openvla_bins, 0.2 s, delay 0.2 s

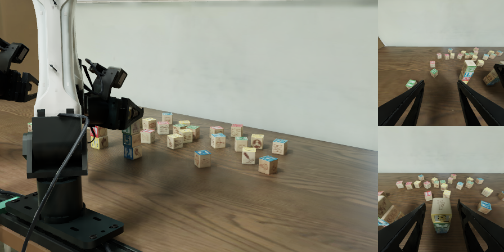R -136 -32 1019, 59 2 80, 79 15 -59, 59. L -369 -90 1070, 58 5 81, 80 16 -58, 60. Camera 341, 1 -97 -25

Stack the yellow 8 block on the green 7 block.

113 126 104 126 126 129 152 128 128 128 128 128 128 151
